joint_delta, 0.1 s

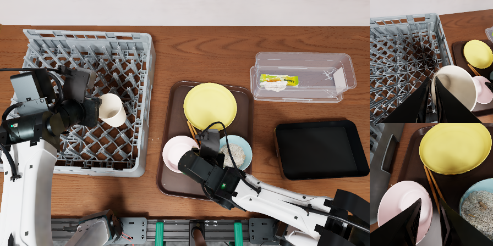R joints 61 88 36 -6 27 53, 234 -6 56, 63 18 -75, 4 -98 -20, 33. L joints 14 72 61 -45 22 21, 327 272 215, 60 -21 -77, -24 -97 7, 9. Camera 63 34 791, 34 1 -94, 0 -100 -1

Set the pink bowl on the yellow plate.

R502523492525502517499 L500500500500500500491
